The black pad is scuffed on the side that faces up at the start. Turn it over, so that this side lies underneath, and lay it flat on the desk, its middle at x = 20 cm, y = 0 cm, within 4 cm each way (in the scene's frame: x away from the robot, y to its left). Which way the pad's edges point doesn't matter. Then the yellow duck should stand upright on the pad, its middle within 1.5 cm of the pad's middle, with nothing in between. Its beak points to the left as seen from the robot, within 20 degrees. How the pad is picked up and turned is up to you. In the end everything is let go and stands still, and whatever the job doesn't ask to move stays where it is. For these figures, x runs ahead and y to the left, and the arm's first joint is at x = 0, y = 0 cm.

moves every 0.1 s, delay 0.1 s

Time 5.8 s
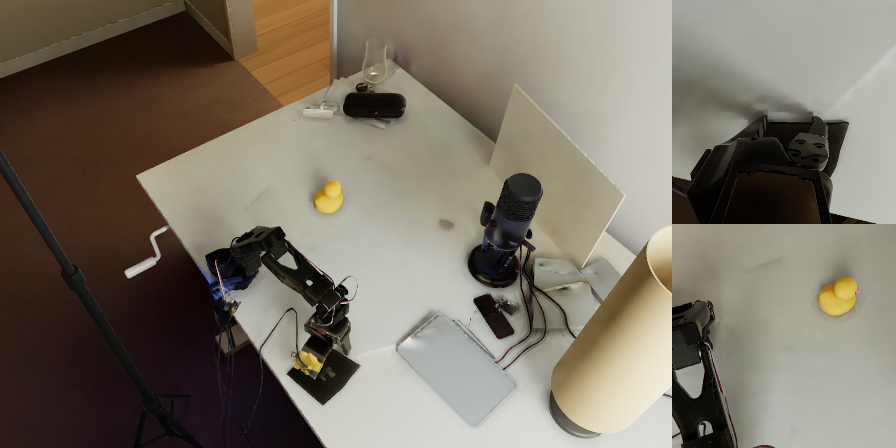C552 R503772387500600499416501555039

hold
hold
R496500494500501499500
R493500488500502500500
R489500482500503500500
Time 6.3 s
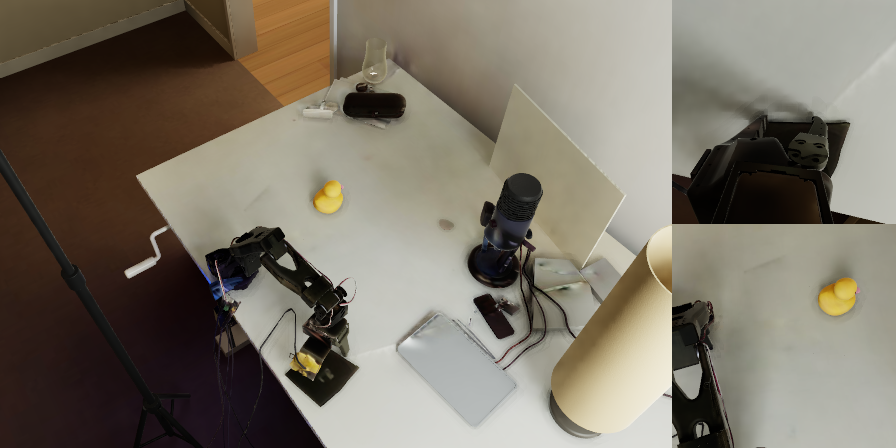C552 R502772385500600499417501555039

R487500480
R487501480500502500500
R489501482
R491501487
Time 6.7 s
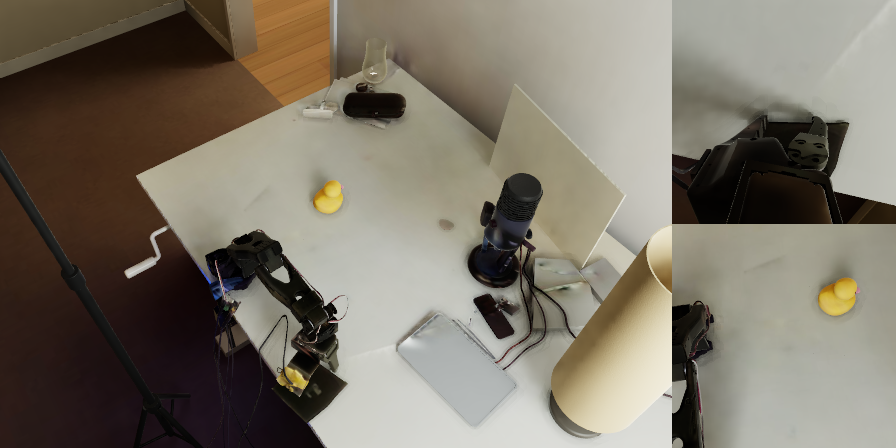C552 R497772377500600499418501558039

R493500490
R496497494499500499500
R498494497
R499487500497503498500
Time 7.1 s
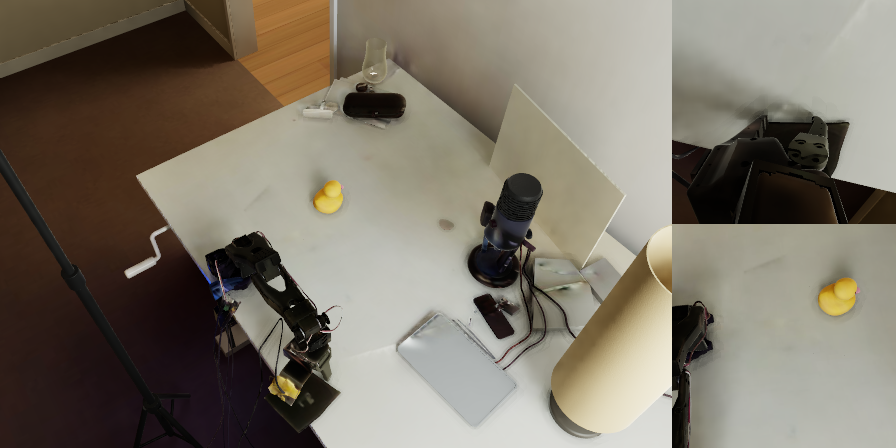C552 R494772374500600499419500558039

R498482499494505496500
R492483495490512492500
R486489493488518491500
R479492492487522490500
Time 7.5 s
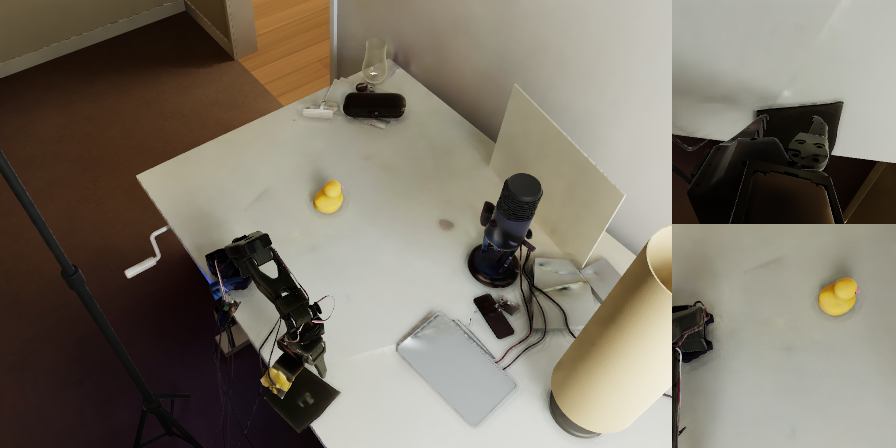C552 R491767372507599489426512566039

R478495491487524489500
R476498491486524488500
R476499493486523488500
R476500495486523487508
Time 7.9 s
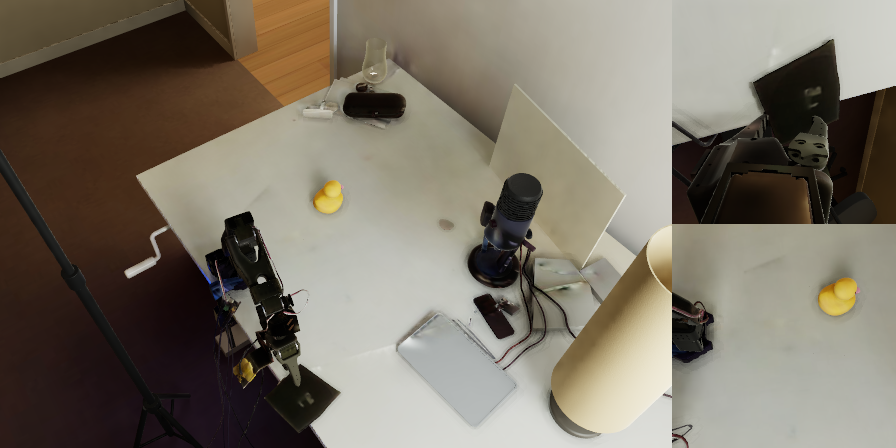C552 R481765368515593466456537582039

R477501495485523487509
R480502497488518489509
R484501498490515491505
R492499499494508495500
